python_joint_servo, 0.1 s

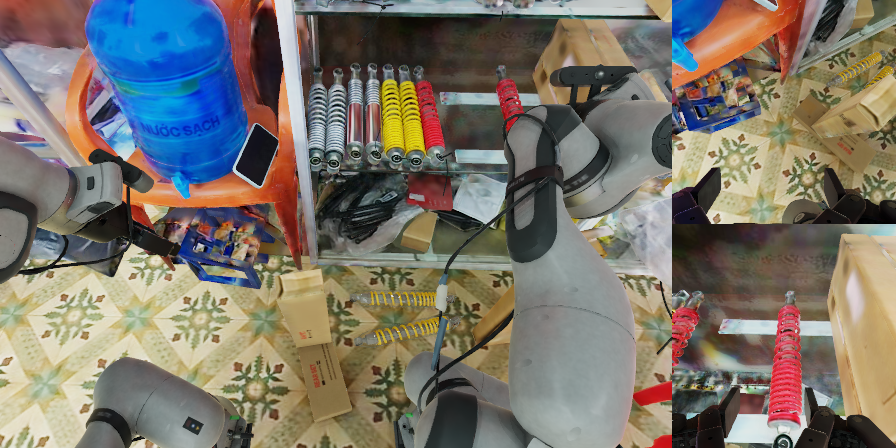R joints -27 -38 1 -133 32 142 -41, 493 -468 611, 80 -4 -59, -4 -100 1, 60. L joints -25 -67 19 -136 4 87 18, 254 284 539, 22 -30 -93, -55 -82 13, 89. Camera -119 -43 1143, 56 0 -83, -1 -100 -1
right.servo_j([-0.466, -0.666, 0.017, -2.326, 0.552, 2.472, -0.711])
right.gripper.move(0.060)
left.servo_j([-0.436, -1.166, 0.323, -2.366, 0.066, 1.523, 0.311])
left.gripper.move(0.089)

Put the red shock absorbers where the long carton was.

right.servo_j([-0.487, -0.681, 0.025, -2.327, 0.525, 2.426, -0.679])
